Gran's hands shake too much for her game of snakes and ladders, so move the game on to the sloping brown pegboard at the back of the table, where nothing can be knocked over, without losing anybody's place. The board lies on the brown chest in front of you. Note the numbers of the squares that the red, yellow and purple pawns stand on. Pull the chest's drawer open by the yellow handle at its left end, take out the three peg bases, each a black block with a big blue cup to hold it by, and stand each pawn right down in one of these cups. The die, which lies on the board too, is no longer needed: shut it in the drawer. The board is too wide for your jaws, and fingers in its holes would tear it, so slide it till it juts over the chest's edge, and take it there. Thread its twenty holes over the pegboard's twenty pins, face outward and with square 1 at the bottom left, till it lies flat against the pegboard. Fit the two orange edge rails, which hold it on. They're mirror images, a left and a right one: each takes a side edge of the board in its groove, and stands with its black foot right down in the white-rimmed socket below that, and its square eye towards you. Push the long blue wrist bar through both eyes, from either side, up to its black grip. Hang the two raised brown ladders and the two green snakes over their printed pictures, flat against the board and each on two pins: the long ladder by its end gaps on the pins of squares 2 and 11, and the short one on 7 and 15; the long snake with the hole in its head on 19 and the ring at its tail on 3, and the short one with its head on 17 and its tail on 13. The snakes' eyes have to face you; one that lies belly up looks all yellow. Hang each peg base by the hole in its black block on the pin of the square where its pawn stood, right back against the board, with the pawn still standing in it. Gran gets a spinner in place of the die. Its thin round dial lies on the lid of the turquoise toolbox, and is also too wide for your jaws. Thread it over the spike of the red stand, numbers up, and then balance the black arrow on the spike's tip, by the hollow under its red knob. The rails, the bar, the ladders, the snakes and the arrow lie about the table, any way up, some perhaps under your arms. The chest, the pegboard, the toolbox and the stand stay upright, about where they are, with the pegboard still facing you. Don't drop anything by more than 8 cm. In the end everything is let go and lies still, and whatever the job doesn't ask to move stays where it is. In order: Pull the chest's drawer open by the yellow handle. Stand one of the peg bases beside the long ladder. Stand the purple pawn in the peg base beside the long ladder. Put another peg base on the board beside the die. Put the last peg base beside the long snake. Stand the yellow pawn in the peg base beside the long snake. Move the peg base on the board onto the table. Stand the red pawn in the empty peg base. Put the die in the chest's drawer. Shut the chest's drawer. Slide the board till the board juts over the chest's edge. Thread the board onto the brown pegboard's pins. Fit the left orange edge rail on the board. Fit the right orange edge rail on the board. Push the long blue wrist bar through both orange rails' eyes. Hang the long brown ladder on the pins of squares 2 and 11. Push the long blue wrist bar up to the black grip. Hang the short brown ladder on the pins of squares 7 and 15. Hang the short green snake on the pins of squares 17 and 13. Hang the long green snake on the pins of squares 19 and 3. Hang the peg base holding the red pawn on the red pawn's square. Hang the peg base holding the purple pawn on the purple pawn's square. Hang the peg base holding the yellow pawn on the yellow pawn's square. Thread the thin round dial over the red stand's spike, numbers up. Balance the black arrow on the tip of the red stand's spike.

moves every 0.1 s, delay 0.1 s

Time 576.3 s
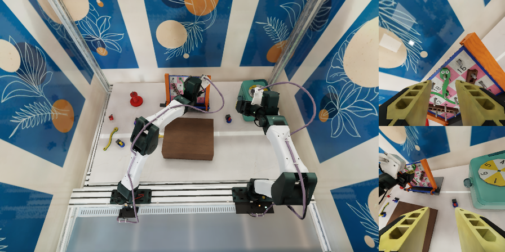C560 R563684391467555576592535515043 L505690438510532594566568470041

L499497502
L500497501
L499497501
L499497501
L500498501
L500497501
L500497501
L500497501
L500497501
L500498501
L494488493
L489479484
L476476480499500500500
